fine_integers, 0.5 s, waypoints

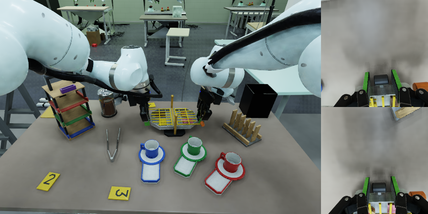R 586 -181 30, -2 14 -99, -100 -6 1, 43. L 572 67 31, 1 -14 -99, 100 5 0, 43. Camera -94 1 563, 83 1 -57, 1 -100 1
58556,-18056,2984,-22166,20987,1664,4306,57234,6734,3140,20932,22016,-1441,4278

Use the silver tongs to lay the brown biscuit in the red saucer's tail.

59069,-17511,10868,-24139,18986,1090,4821,55413,9110,8875,23064,20833,-333,4847
